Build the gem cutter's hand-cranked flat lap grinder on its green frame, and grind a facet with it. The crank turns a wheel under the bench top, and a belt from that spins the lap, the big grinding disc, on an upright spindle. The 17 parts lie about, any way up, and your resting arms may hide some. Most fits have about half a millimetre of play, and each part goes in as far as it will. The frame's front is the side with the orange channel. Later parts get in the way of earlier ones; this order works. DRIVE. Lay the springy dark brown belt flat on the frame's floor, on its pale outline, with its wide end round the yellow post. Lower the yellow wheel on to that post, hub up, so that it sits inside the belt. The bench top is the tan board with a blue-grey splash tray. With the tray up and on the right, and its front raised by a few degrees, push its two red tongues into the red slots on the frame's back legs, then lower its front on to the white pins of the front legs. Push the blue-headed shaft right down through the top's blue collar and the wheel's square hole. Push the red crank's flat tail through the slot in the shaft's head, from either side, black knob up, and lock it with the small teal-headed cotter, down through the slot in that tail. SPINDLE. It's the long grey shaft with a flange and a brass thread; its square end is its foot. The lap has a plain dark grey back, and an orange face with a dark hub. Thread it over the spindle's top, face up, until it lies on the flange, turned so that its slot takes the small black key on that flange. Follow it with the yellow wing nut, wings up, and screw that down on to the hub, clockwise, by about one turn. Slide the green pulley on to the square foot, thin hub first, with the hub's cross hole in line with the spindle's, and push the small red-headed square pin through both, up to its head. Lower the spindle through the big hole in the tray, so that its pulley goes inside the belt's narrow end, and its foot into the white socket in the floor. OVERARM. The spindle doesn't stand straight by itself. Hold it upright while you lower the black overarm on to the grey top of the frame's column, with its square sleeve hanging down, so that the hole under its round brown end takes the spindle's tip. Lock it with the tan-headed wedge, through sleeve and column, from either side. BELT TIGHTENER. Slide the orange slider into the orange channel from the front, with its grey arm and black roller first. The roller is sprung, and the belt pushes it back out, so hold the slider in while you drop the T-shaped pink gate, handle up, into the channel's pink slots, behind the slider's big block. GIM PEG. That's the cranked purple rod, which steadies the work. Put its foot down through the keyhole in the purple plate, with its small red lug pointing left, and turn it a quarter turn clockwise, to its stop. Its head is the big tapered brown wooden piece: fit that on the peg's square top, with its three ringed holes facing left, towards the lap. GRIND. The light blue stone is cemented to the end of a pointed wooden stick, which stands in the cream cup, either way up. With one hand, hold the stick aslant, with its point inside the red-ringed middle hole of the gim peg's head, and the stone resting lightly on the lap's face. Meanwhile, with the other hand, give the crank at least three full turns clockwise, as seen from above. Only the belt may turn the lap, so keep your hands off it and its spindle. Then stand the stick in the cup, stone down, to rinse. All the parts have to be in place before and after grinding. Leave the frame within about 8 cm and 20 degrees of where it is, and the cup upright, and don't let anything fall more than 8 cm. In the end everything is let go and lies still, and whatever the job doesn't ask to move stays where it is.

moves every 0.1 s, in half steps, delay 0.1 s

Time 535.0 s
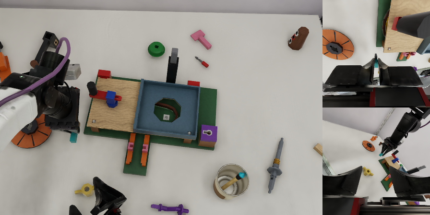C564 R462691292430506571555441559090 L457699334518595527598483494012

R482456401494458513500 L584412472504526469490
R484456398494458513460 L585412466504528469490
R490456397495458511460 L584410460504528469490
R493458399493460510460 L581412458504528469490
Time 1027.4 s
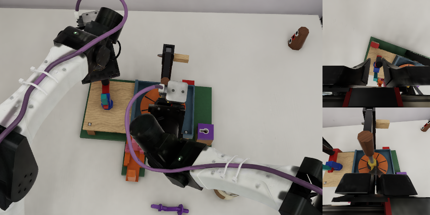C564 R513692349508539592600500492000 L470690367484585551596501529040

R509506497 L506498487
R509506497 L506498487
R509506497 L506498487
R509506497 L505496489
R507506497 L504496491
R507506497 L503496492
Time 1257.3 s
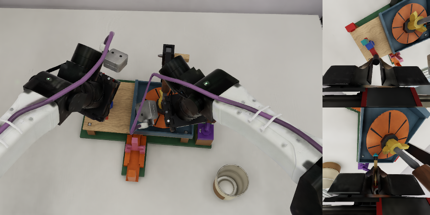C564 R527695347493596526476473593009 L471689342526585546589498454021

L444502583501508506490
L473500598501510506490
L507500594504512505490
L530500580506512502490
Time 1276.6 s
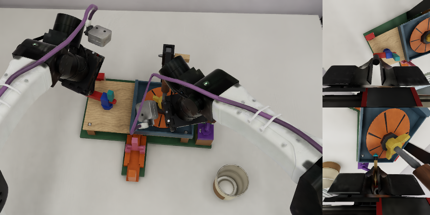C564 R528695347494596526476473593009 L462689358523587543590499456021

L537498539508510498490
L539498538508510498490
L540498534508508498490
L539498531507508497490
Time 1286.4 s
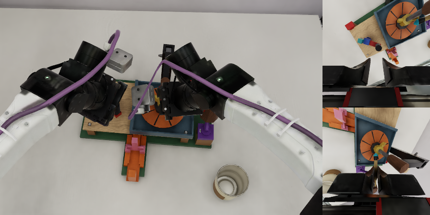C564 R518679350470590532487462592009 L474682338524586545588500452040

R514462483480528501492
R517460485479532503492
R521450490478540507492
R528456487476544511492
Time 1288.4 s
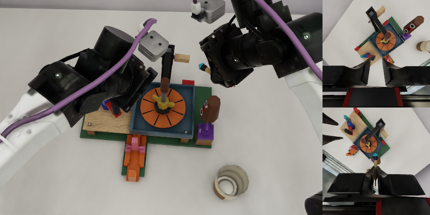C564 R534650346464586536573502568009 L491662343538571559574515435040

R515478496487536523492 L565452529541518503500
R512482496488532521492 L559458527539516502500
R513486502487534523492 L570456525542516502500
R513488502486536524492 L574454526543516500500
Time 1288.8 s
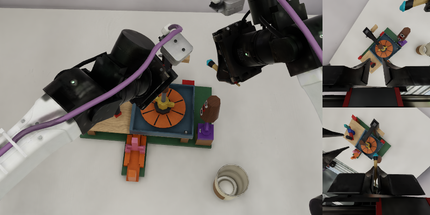C564 R537648346462585538582512556009 L500657345545561565567525430040

R512490503487534523492 L567460523542514499500
R513494506487534523492 L574464518543514497500
R511498509484534523492 L578466516544512496500
R507504512486532522492 L572476512540510498500
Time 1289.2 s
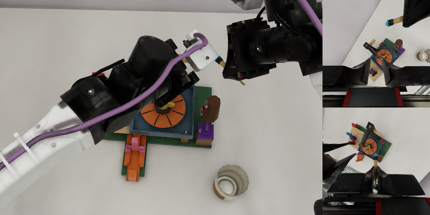C564 R540646346461583540589523540009 L513650346554546571560538430040

R508506517487534523492 L579494504540510498500
R508508517486534524492 L579504500540510498500
R508504517487532523492 L572504500538508497500
R508502520489532524492 L578506492540508493500
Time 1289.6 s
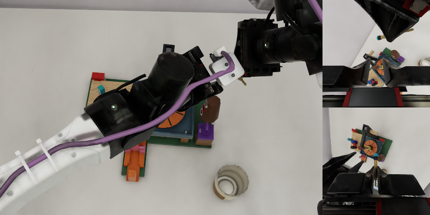C564 R542647347460582541592533523009 L526650345561533572554548431040

R507504522489532524492 L577506486543506490500
R506508521489532524492 L570510485541506489500
R509508523489532524492 L568524478541504486500
R509510523490532522492 L562532479540502483500
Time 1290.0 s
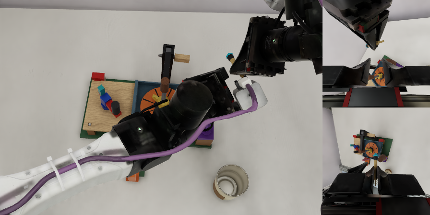C564 R544647349459581543591541510009 L537653342567521571552556435040

R511512524492532523492 L560540475540502483500
R506508521494524520492 L540524483532500485500
R509512523492528523492 L519504493522496488500
R512516529491534525492 L496482502515494488500
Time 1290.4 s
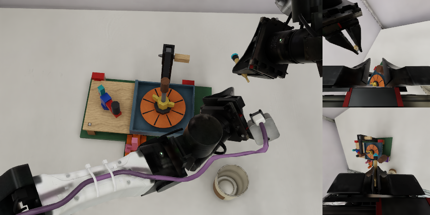C564 R546649350459579545587549494009 L547662337571508570550563441040

R518532531486540529492 L488476507511492491500
R521540533483544532492 L487490506506494494500
R521546533485546533492 L485498504504494498500
R519546532486544532492 L486504503
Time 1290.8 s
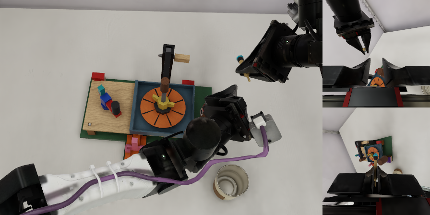C564 R550656353459579546578557473009 L547659338570501571554563445040

R513532528492534526492 L490504501
R508526524494526523492 L493498500
R506522521497520519492 L497494501
R506524516496518517492 L498494499
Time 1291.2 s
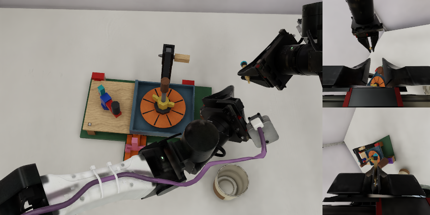C564 R552662354458577548567562458009 L546660339569502572555564446040

R506522513497516512492 L498494499
R506520513498512511492 L499494497
R504518512498510511492 L498494499
R507520512498510511492 L499494497
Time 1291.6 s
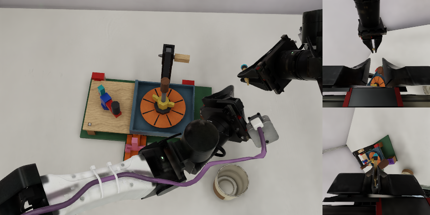C564 R553665355458577549562563453009 L546660339569502572555564446040

R505520511496510509492 L498496499
R503518509497510508492 L499496497
R502510508498506506492 L498496499
R502506508499504504492 L498496499
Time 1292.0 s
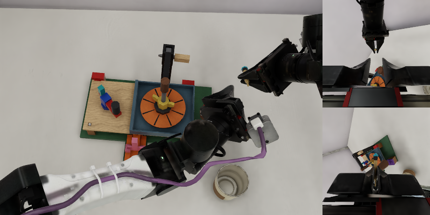C564 R553667355458576549558564450009 L546659339569501572555564446040

R500504507
R500504507
R501504506 L501506498
R501504506 L501506498
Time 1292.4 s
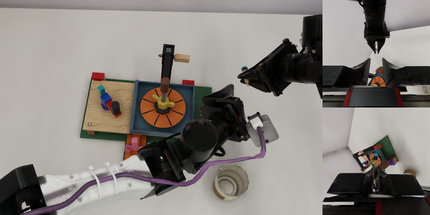C564 R553667356458576550557565450009 L546659339569501572555564446040

R501506503 L500506500
R499506502
R500506500
R500506500
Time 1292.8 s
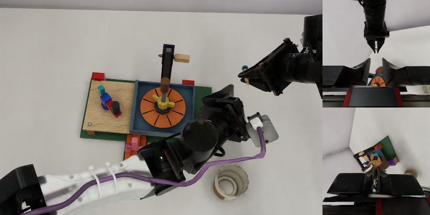C564 R553667356457575550556565450009 L546659339569501572555564446040

R500504500
R500504500
R500504500
R500504500
R500504500
hold
R500504500
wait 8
L502500501500500500476
L502500501500500500476
L502500501500500500482
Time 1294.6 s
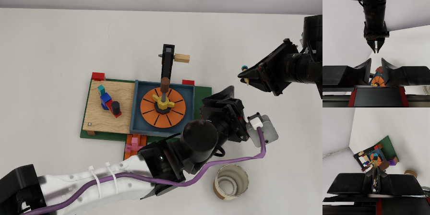C564 R553667356457575550556565449009 L546659339569501572555564446017

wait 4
L510500514501500498500
L517500526503502495500
L517500526503502495500
L526498529503502495500
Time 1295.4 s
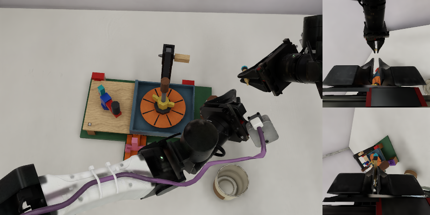C564 R553667356457576550556565449009 L546660339569502572555564446016

L529490529503502492500
L533480527504504491500
L527480521504504491500
L524486518504504493500
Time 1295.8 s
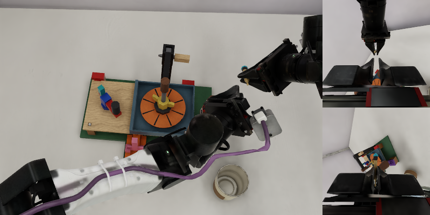C564 R553667356457576550556565449009 L549661343569501572555564446016

L523490520503504495500
L527488521503504495500
L526488522503504495500
L523490520
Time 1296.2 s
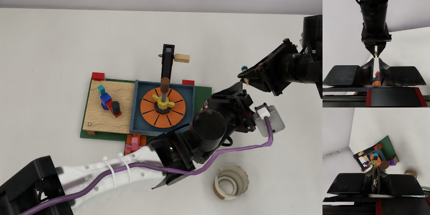C564 R553667356457576550556565449009 L551660344569500572556563447016

L519494515
L514498512
L513498509
L512498508
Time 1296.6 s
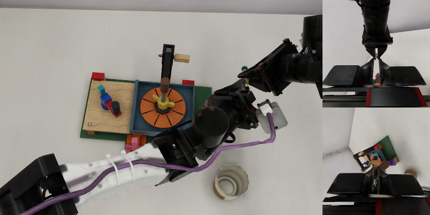C564 R553667356457576550556565449009 L552660346569499572556563447016

L512498508
L512498508
L510498507
L507500504
hold
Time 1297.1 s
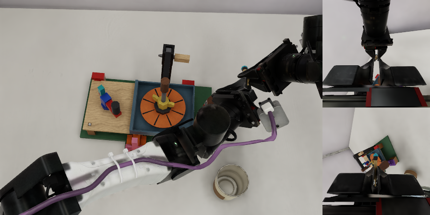C564 R553667356457576550556565449009 L553660346570499571556563446016

L500496500
L500496500
L500496500
L498496499
L498496499
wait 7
L499498502501498498485
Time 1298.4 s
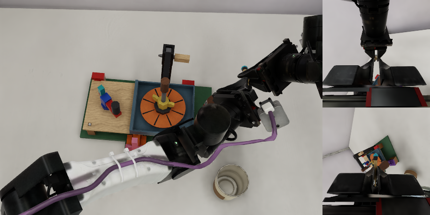C564 R553667356457576550556565449009 L553660347570499571556563446016

L499498502501498498485
L500498500500498500491
hold
hold
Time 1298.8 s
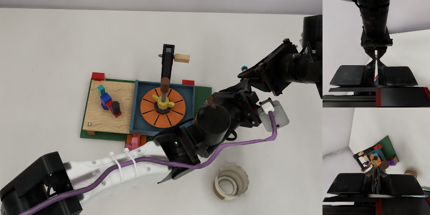C564 R553667356457576550556565449009 L553660347570499571556563446006

hold
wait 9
R500500500500500500524
R500500500500500500524
R500500500500500500522
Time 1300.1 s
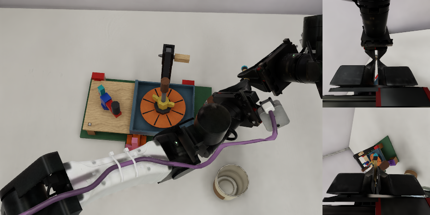C564 R553667356457576550556565449029 L553659347569498572557563447006

L501506498
L502510497
L502508497
L502508497
R501498498 L502508497
R502496497 L499508497
R502496497 L501508496
R502496497 L499508497
R502496497 L502508497
R502496497 L499508497
R502496497 L499508497
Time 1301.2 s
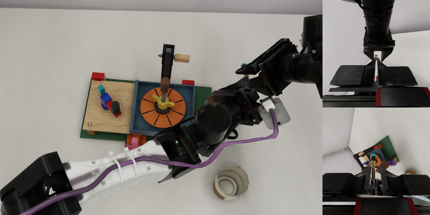C564 R553667356457576550556565449031 L553658347569498572557563447005

R502496497 L499508497
R501496498
R501496498
R501494498
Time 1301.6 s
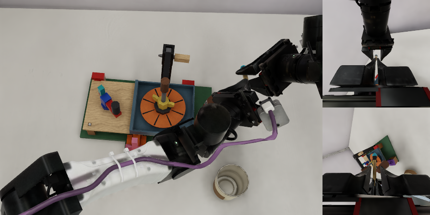C564 R554667356458576549556565448031 L553660347570499572556563447005

R500494500
R500494500
R500494500
R500494500
R500494500
R500494500
R499494502
R499494502
R499494502
R500494500
R500494500
R500494500
R499494502
R499494502
R500496500
R499496502
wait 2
R507482490
R513468480
R520456470
R522452464
R514440468 L501502491494502498496
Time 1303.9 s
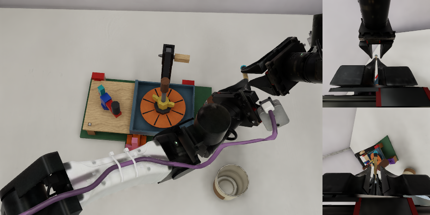C564 R556662354458575551556566449031 L553660347570499572556563447005

R508432474 L506506480487504498496
R501446484493498500500 L504508479487504498496
R499482487490498501500 L515516467472506498496
R498528492483498501500 L525520452459508497496
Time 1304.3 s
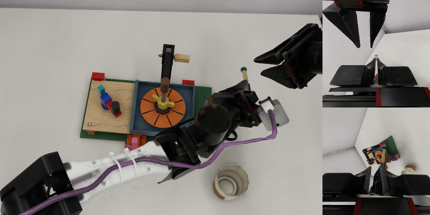C564 R558646351458571556556569455031 L553661346570501572556561444005

R498546496480498501500 L530522441447508496496
R499542502483500501500 L533508436441508494496
R498540506486500500500 L529502435440504493496
R500538507487500501500 L523508433437502497496
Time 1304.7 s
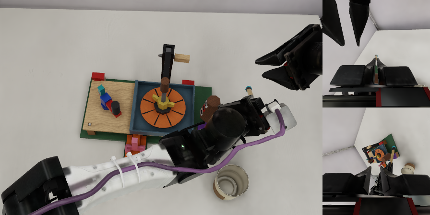C564 R558647349457573554556568452031 L558665338572516567555546430005

R500534507488500499500 L514518428435500500496
R499526504490500501500 L509526422434498502496
R500516500 L501530419435494504496
R499508497 L497532418433492506496
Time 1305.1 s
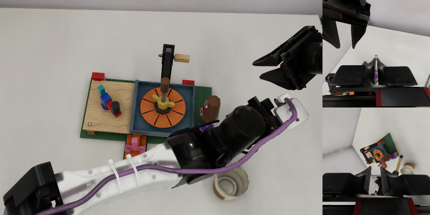C564 R558651351457575550556565449031 L561665328572531561556525421005

R499502497 L489530416434490509496
L483532417436486510496
L476538414435484514496
L470544412436482517496
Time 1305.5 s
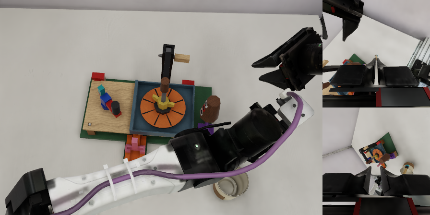C564 R558651350457576549556565448031 L560664319570544555559506420005

L466544415439480519496
L462546424445480521496
L462544434452480521496
L466550453464484517496
